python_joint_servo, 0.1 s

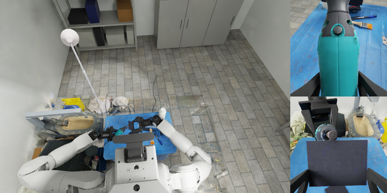R joints -16 -36 39 103 -20 -16 53, 471 27 181, 0 93 -37, 100 0 0, 79. L joints 42 72 -82 -110 45 -2 26, 435 166 136, 23 -83 -51, -96 -26 0, 50. Camera -97 -35 1456, 56 -4 -83, -9 -100 -1
right.servo_j([-0.287, -0.627, 0.689, 1.791, -0.343, -0.271, 0.931])
right.gripper.move(0.079)
left.servo_j([0.728, 1.250, -1.423, -1.921, 0.792, -0.030, 0.448])
left.gripper.move(0.050)

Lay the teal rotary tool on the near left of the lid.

right.servo_j([-0.304, -0.617, 0.688, 1.773, -0.345, -0.264, 0.942])
right.gripper.move(0.073)
left.servo_j([0.726, 1.258, -1.428, -1.932, 0.789, -0.011, 0.446])
left.gripper.move(0.030)
